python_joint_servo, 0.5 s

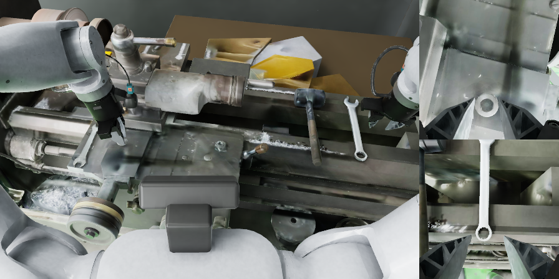R joints 80 -55 -107 -98 147 47 0, 416 -431 91, 30 -6 -95, -17 -99 1, 35. L joints -58 -59 68 -99 -72 20 -56, 409 183 52, 3 -19 -98, -100 -7 -1, 25. Camera -153 -14 676, 67 -2 -74, -1 -100 2
right.servo_j([1.402, -0.966, -1.866, -1.706, 2.564, 0.817, 0.008])
right.gripper.move(0.035)
left.servo_j([-1.015, -1.025, 1.195, -1.721, -1.251, 0.352, -0.986])
left.gripper.move(0.025)

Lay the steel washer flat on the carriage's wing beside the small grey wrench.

right.gripper.move(0.036)
left.servo_j([-0.932, -0.961, 1.281, -1.602, -1.106, 0.162, -1.040])
left.gripper.move(0.000)
